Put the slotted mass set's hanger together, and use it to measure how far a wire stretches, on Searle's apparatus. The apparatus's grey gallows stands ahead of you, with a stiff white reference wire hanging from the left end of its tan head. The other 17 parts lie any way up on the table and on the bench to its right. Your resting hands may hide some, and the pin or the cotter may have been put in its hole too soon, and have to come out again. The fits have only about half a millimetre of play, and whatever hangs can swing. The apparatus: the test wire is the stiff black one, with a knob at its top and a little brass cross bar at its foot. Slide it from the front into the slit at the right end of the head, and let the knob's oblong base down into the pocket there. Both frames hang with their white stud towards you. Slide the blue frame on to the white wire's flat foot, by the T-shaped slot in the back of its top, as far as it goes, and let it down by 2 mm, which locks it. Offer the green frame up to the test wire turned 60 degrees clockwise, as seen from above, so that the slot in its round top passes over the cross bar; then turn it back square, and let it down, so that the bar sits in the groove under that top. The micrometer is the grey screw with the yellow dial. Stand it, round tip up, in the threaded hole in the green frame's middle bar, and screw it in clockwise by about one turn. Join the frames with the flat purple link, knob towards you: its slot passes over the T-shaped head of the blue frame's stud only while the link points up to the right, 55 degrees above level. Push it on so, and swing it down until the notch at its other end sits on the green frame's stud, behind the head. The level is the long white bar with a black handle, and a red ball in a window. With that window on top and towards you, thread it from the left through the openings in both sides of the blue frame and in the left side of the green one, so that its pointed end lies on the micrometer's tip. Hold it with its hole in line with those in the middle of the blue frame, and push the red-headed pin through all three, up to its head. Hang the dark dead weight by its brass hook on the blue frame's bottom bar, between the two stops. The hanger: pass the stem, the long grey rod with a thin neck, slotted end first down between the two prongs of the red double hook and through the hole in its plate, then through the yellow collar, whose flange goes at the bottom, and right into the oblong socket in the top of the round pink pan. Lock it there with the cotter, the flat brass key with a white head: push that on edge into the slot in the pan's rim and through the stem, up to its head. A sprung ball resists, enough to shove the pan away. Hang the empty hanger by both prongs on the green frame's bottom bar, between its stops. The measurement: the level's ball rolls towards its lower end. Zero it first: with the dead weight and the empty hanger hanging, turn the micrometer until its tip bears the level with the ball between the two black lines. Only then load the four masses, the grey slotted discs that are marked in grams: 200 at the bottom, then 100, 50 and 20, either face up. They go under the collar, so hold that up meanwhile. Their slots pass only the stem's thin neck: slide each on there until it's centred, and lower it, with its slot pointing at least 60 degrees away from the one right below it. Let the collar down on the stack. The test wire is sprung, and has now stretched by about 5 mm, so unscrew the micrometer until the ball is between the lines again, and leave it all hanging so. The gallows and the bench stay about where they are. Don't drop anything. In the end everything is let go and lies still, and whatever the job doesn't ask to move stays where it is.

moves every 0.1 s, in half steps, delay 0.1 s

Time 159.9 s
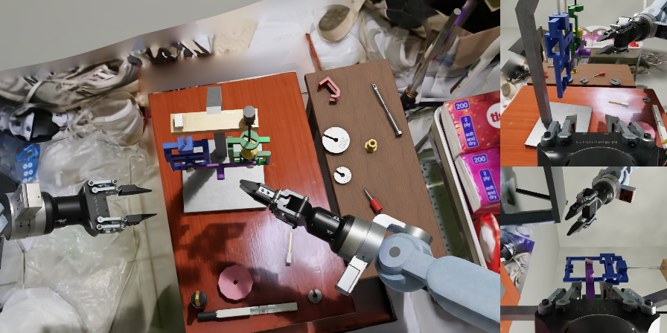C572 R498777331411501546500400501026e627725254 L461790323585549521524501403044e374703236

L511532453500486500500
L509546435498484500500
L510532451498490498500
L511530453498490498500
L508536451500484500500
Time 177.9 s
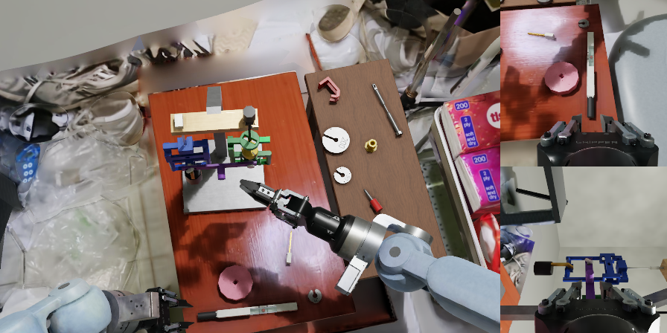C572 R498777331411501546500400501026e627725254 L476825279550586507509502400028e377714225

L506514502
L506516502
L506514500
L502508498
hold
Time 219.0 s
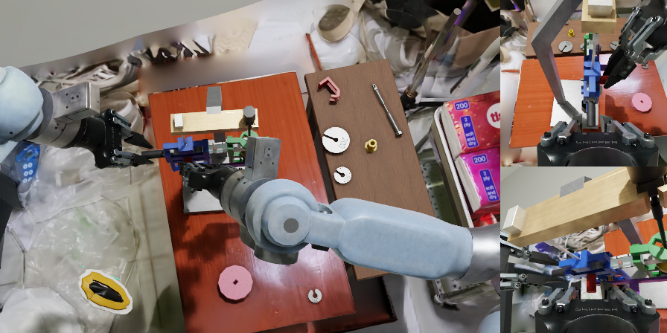C572 R476768336451575545586550510028e600729286 L462768340552585504509499400027e379686259

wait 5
R508488493 L490484499
R515478487 L480468497
R521462480 L466456497
R524452476 L459454489502502498500
R517458483 L468496478501508492540
R509472491 L482540469501510488540
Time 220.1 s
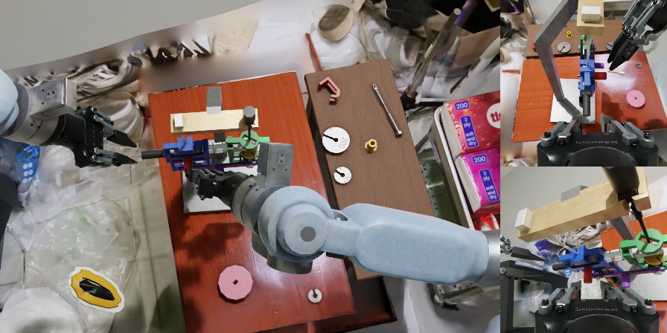C572 R481762332452575545586550509028e603727286 L456761337554584503507500400032e377684255

R508480493e513476511 L485568459497510488540
R506486498e513474513 L488546473498506494524
R502490500 L496544476498504494512
R500496500 L504552472499508490505
R498496500 L501570460497508488500
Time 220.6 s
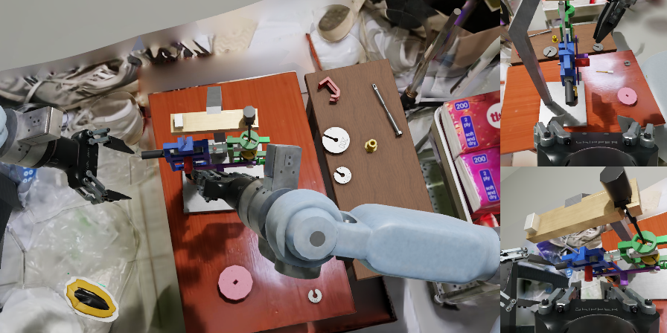C572 R483759330452575545586550509028e606724287 L454772330561579498498499400079e376688251

R498496502 L498546474497504492500
R498496502e505482512 L506544475497504492500
Re505478514 L518550473499506490500
R500498504 L523566462497508488500e508542495
L514544475497504492500e506532496
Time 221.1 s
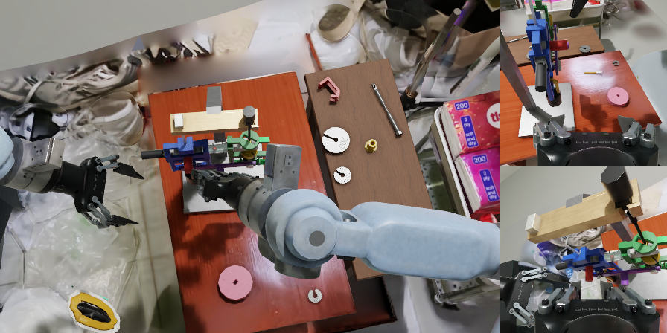C572 R482759330451575545586550509028e607721289 L457785323568573493491499400080e376694251

L516540477500502494500
L526544474501504492500
Re505482510 L533560461497506490500
Re505480512 L518542475498504494500
L518540477500504494500
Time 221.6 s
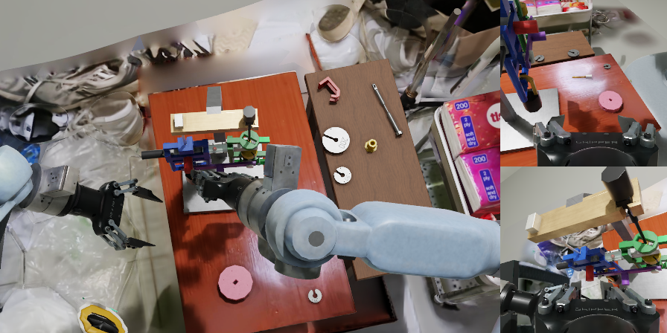C572 R482759330451575545586550509028e607720289 L463796315573567490487499401080e379701251

L528546474501504490500
L537560461497506488500
L522542472498502494500
Re503486508 L520538478498502494500e514534497
Re503482510 L528546476499504492500e520544499
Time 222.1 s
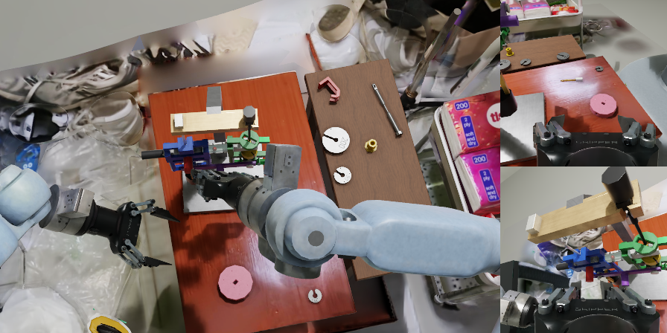C572 R482759330451575545586550509028e607718290 L470806309578561487484500401080e382708252

L538560465497504490500
L522540478500502494500
L521540480500502494500
L528548478499504490500
L536558469497506488500
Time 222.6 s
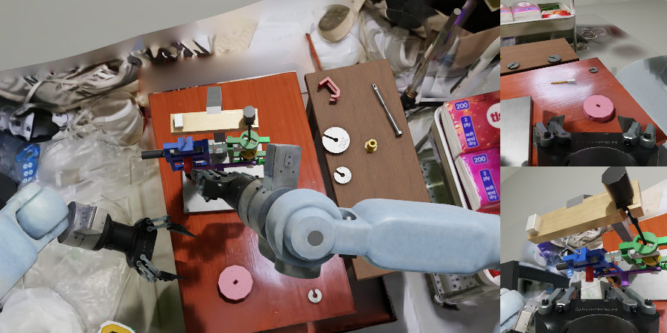C572 R482759330451575545586550510028e608716291 L477817303582555484480501402080e387717252

Re503486508 L520542478498502494500
Re503484508 L517534487498500498500
L523528490500500498500e522532494
L527528486500502496500e523534492
L521522488
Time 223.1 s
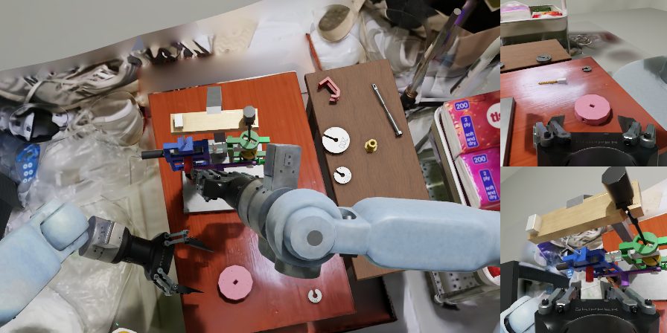C572 R482759330451575545586550510028e608715292 L485826299584550481478501403080e393726254

L514518495
L514512497
L514510497
Re501488508 L512510495
Re501486508 L512510495
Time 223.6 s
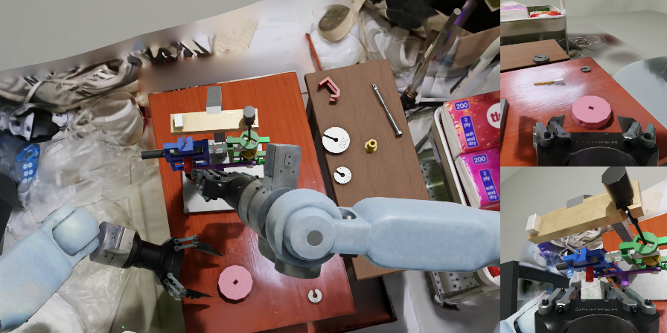C572 R482759330451575545586550510028e608714292 L489830297585549481478501403080e396729253

L512510497e509516491
L510508497e509516489
L506502500
hold
hold
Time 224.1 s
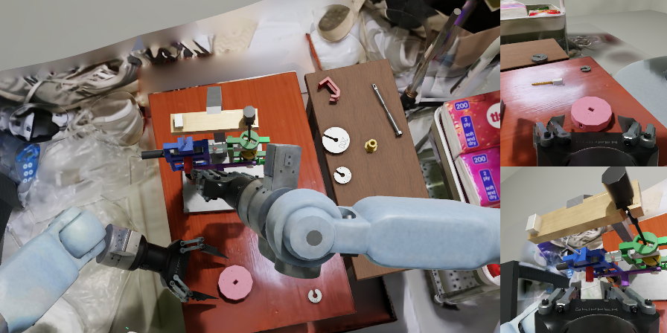C572 R482759330451575545586550510028e608713293 L491831297585549481478501403080e398732252

hold
L510510495
L520514493
L523514492498502498500
L512510495
L508508499
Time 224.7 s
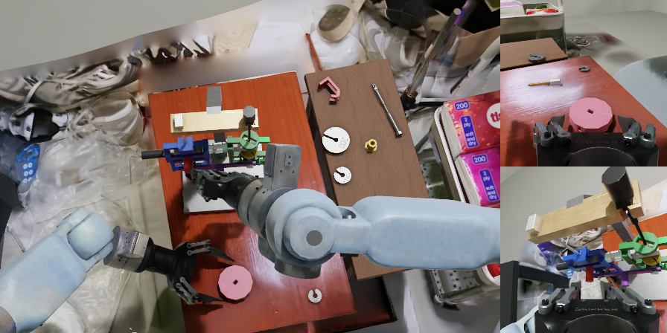C572 R482759330451575545586550510028e608713293 L494833296585549480477501403080e400733253

L510508497
L516508495e507512491
L514510495e507514489
L512508497
L512506499
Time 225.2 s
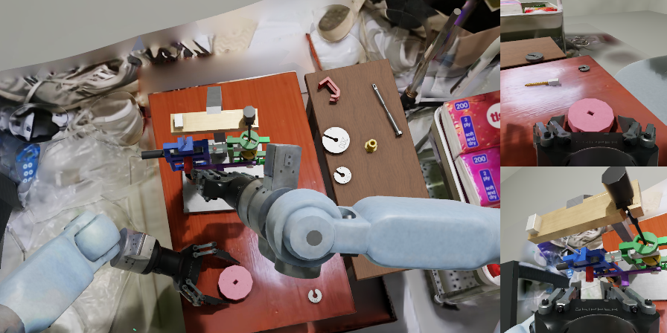C572 R482759330451575545586550510028e608713293 L497835295585549480476501403080e402736252

L506504500
hold
hold
hold
L500500502500498502460
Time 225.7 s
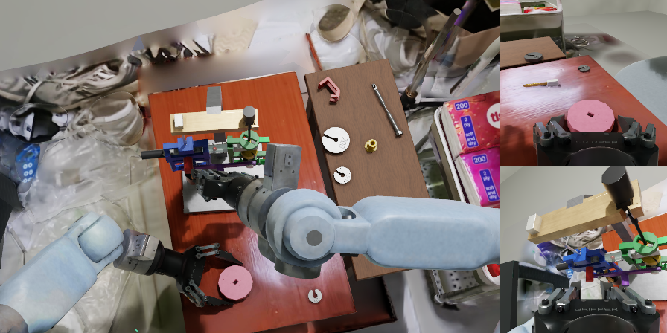C572 R482759330451575545586550510028e608713293 L498836295585549480476500403080e403736252

L500500502500500500460
L500500498500500500460
L500500500500500500460
L500500500500500500460
L500500500500500500460
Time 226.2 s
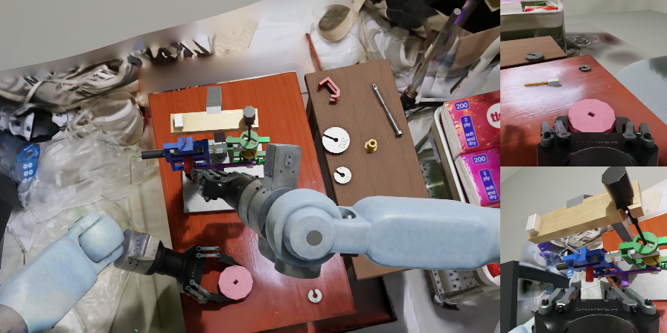C572 R482759330451575545586550510028e608713293 L498836295585549480477500403066e403736252

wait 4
L500480500
L500462500
L500448506502492500490
L505444510502486498490
L507464508502476498490
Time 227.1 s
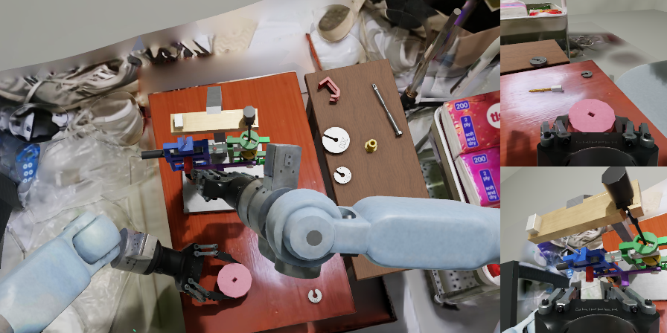C572 R482759330451575545586550510028e608713293 L497829295585550484481500402066e398733249

L509488507500466498490
L506498500498464498490
L506498502500464498490e481504435
L506496506500462498490e487506437
L506498504500462498490
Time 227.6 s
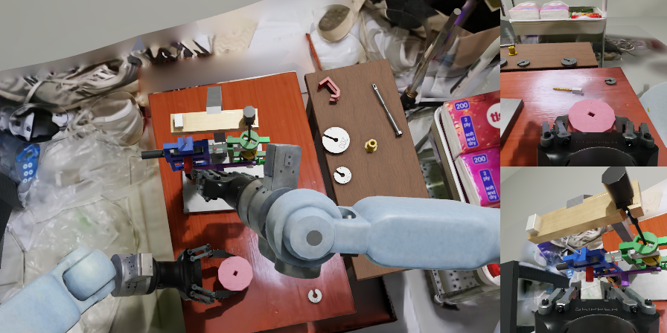C572 R482759330451575545586550510028e608713293 L498827299586550511512501401066e391731236

L506498506500464498490
L508496505498464496490
L506496506498464496490
L504500504500462498490
L504500504500462500490
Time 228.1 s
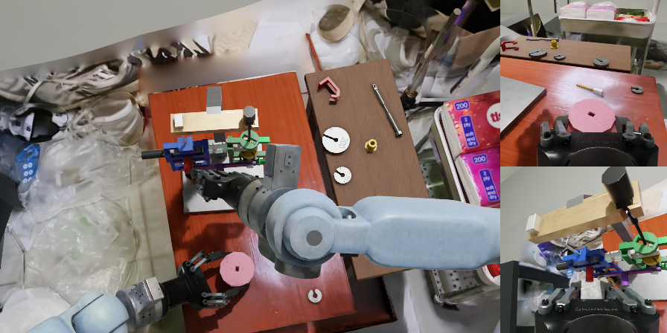C572 R482759330451575545586550510028e608713293 L499828302577549540545501411066e390733224

L508498503498464498490
L512496505500464496490e525526452
L511498507500462496490e532530449
L508508501498468498490
L506514504500476498490
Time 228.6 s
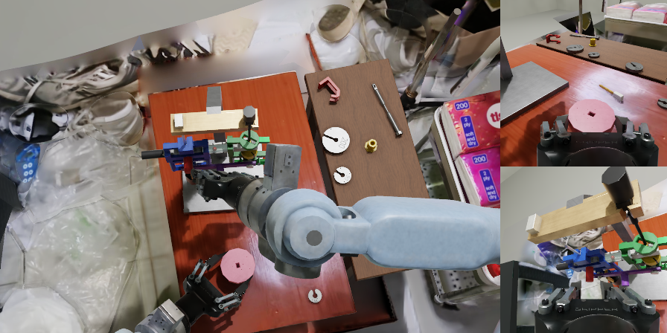C572 R482759330451575545586550510028e608713293 L499829305560549563572501431066e395738214

L504510504500486498490
L502512500
L498512504
L498514504
L500512502
